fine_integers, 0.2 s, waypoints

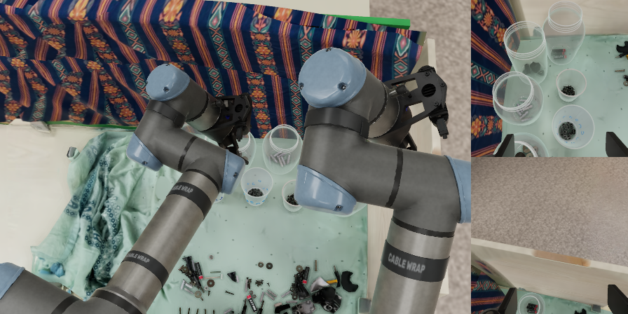R 468 -291 612, 13 -57 -81, -98 -21 0, 87. L 593 -18 262, -1 -52 -86, -100 2 0, 88. Camera 72 -32 1459, 38 3 -92, 8 -100 0
46785,-29145,61163,20844,-16787,6701,8693,59302,-1777,26150,18913,-19343,5299,8760

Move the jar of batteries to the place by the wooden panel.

46791,-29140,61145,20850,-16779,6702,8757,52357,7719,31252,18838,-19369,5255,8721
